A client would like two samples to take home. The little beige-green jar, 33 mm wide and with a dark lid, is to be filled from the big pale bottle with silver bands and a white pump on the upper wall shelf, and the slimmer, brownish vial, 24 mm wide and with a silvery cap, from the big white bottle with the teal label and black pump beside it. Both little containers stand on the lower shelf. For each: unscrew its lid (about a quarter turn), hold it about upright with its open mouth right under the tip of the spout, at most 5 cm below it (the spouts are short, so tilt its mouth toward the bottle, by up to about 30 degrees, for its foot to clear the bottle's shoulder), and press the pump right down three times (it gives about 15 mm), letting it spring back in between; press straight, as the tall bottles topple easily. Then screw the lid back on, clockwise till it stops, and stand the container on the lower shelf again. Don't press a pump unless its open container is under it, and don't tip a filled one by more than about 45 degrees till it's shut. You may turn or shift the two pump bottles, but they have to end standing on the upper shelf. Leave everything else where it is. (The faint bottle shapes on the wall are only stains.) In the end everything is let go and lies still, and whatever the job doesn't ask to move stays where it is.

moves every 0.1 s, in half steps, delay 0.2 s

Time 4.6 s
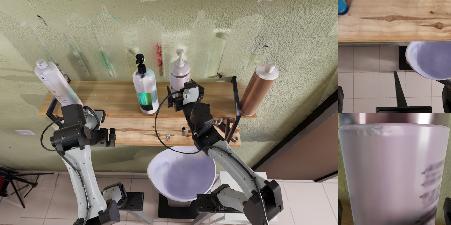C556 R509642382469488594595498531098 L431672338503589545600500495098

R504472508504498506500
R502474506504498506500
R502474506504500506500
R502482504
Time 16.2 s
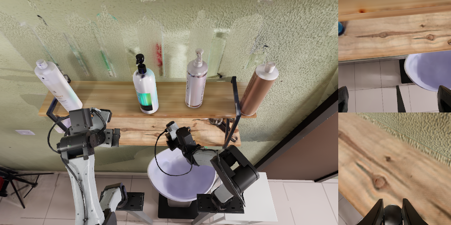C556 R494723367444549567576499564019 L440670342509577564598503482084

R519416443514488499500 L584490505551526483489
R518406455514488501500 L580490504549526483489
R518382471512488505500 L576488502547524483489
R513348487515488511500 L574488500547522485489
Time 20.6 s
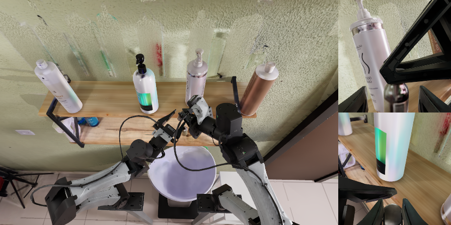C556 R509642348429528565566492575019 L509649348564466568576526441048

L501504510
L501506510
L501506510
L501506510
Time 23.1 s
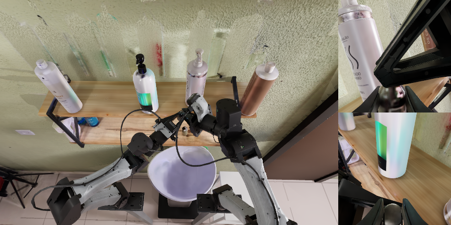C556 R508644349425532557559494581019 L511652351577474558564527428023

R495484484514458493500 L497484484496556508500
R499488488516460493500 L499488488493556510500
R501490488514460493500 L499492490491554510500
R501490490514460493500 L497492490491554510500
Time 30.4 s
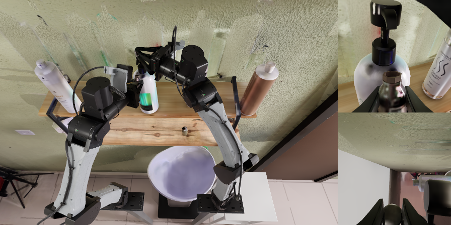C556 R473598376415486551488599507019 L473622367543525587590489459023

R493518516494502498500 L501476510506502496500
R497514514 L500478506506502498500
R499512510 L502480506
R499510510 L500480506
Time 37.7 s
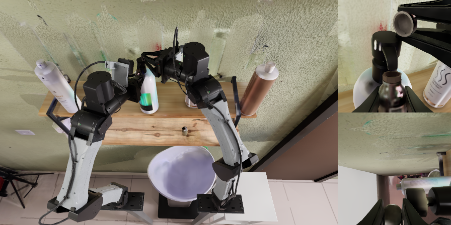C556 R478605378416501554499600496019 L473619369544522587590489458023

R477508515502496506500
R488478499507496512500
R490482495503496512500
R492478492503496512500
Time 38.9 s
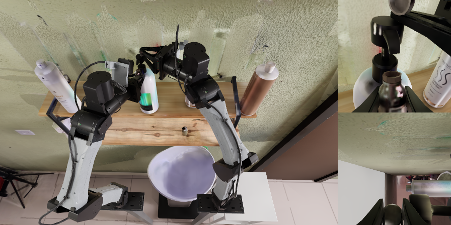C556 R477601379416493554493600501019 L473619369544522587590489458023

R449682557454494461500
R447676561458494468500
R449670557460494470500
R451666555459494472500
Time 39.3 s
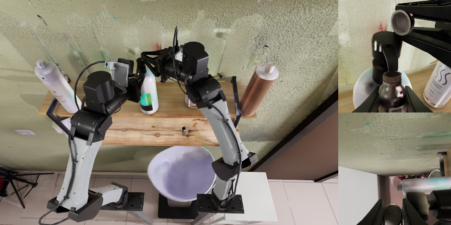C556 R477605379416501555499600496019 L473619369544522587590489458023

R453652550461494474500
R455640548465494476500
R464590534479494487500
R471544522492494498500
R477508511502496506500
R488476495507496512500
R490478491505496512500
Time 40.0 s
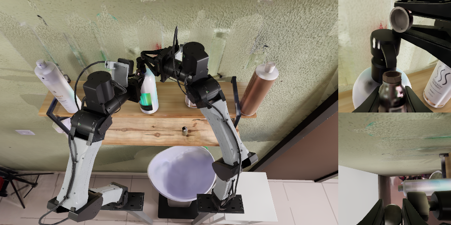C556 R477603379416496555496600501019 L473619369544522587590489458023

R491480489503494512500
R493484488502494508500
R493490484500494506500
R488510491494494498500
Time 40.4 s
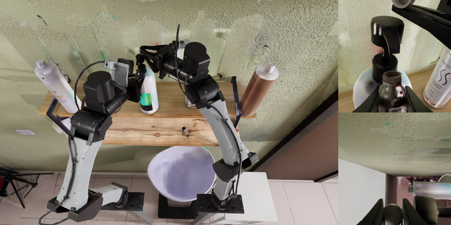C556 R477599380417490555491599505019 L473619369544522587590489458023

R486530497488494491500
R477566511479494485500
R467594524473494478500
R460634536464494470500
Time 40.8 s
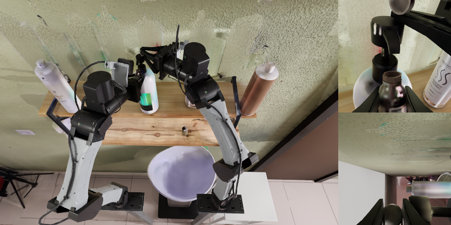C556 R477601380417492555492600502019 L473619369544522587590489458023

R453676550452494461500
R447682557452492461500
R445678561456492468500
R447668557460492470500
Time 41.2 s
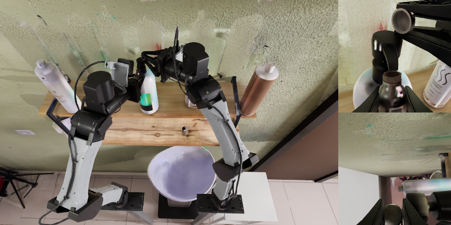C556 R478605379417501555498600495019 L473619369544522587590489458023

R451662551461494472500
R453650548463494474500
R453640546465494476500
R460594536479492487500
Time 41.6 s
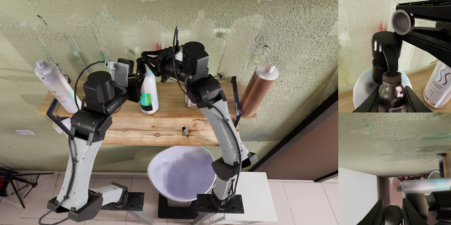C556 R478605379417501555499600496019 L473619369544522587590489458023

R469546524492492498500
R477508509502494506500
R488476491507494512500
R491478487505494512500
R491480489503494512500
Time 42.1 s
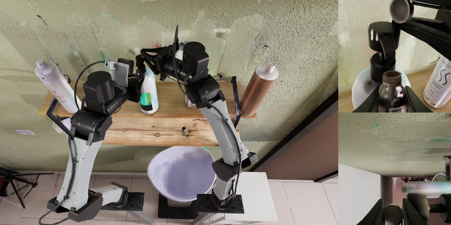C556 R478601379417493555494600503019 L473619369544522587590489458023

R491484485502494508500
R493488482500494506500
R493492482500494504500
R491492481500492502500
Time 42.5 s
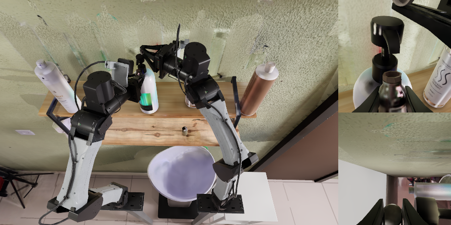C556 R477599380417489555491599505019 L473619369544522587590489458023

R493492482500492502500
R493492482500494502500
R493492484500494502500
R495492486
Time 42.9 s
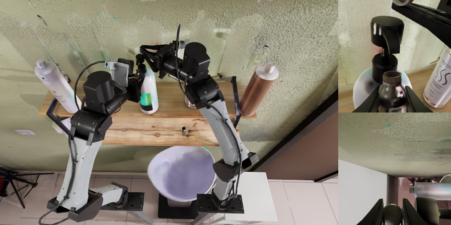C556 R477599380417489555490599504019 L473619369544522587590489458023

R499492490
R500492492
R500492494
R502492494
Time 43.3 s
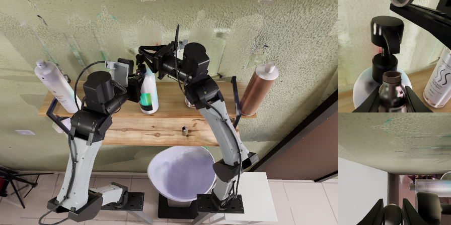C556 R476599379416489553490599504019 L473619369544522587590489458023

R502494496
R502496498
hold
hold
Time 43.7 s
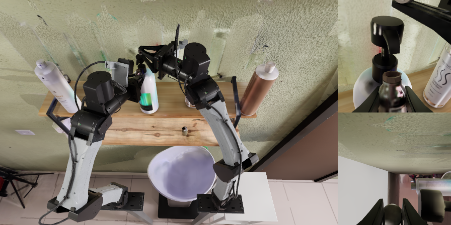C556 R476598378416488553489599504019 L473619369544522587590489458023

hold
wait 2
R506498492512500493500 L499496488504506498500
R513492483523500483500 L497494476508512496500
R520490467540498472500 L502492458514522497500
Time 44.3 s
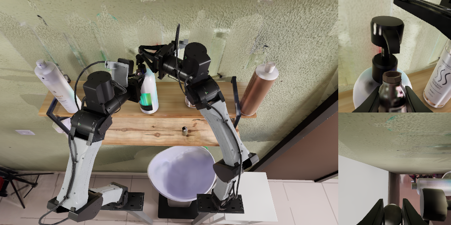C556 R476598378416488553489599505019 L473619369544522587590489458023

R528484457552496465500 L507490444518528495500
R535494454560492459500 L521498445520536497500
R542502456567492456500 L533508450520540499500
R546524460567490452500 L550522463518544501500
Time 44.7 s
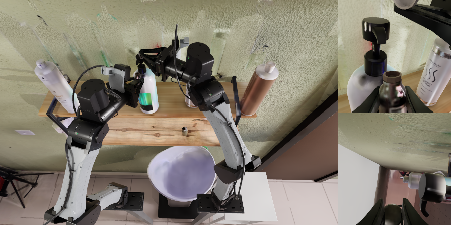C556 R479597371412493547504597522019 L474617362554511583584490447023

R546546462565488447500 L560532469516548501500
R548568471561488445500 L567542478514550503500
R547580475561486445500 L569548478514552503500
R549584477563486447500 L569552478516552503500
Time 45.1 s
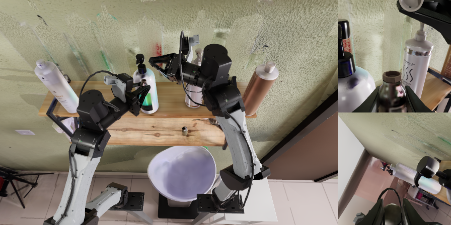C556 R488600362409501541524583551019 L482620358571500571571495429023

R549584475565484449500 L572556472518554503500
R552584471565482449500 L570560468518554503500
R554586471567482450500 L568564470516554503500
R556588473569480452500 L566572472514554505500
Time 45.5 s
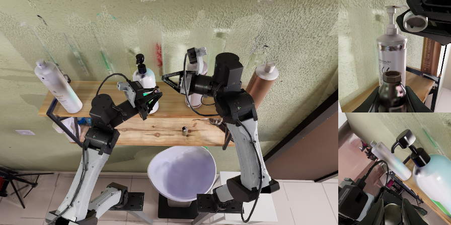C556 R497611356408514537538558572019 L492627356586491550551503414023

R556594473569478454500 L567580476512554505500
R553592475567478456500 L563584477510552507500
R549588477564478459500 L557582479508550506500
R543576482560480463500 L547574481506544506500
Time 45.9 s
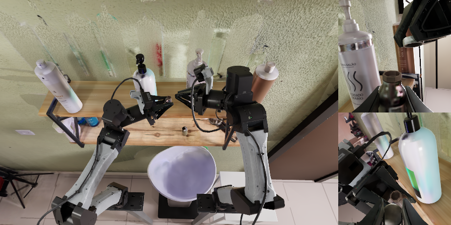C556 R507624349410525536542526587019 L502636352596485525527516405023

R537566486554482469500 L539568480504538506500
R529554492543484474500 L531556484502530506500
R522548497533488480500 L525548489500524506500
R514536505521490487500 L514536495496516506500
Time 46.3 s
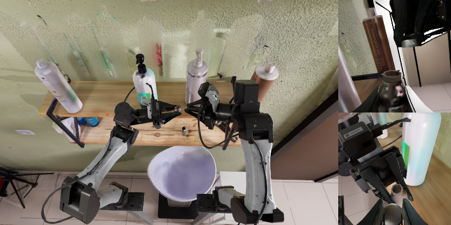C556 R514633343412531537537495593019 L509645349599485504507524403023

R508528508508494494500 L508526500494510506500
R505522512 L506518502494506504500
R505520512 L504514504496504504500
R505518512 L504514506496502504500
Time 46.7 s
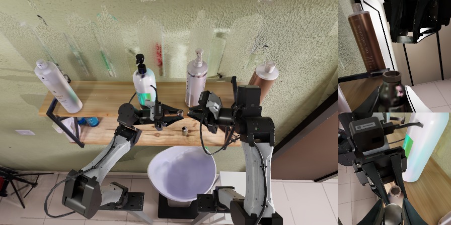C556 R515635342413532537532482593019 L510648347599486497501524403023

R505520512494500502500 L504514506
R503516512494500502500 L504512508
R502510508 L504508506
R500504506 L502504504
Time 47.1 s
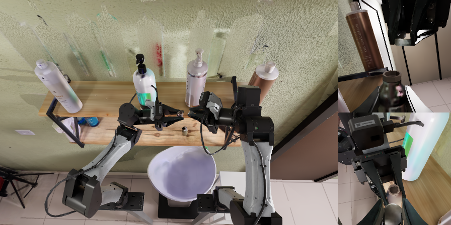C556 R515637343413532536532483593019 L510649347599487497500523403023

R500504506
R500504506
R500502504
hold
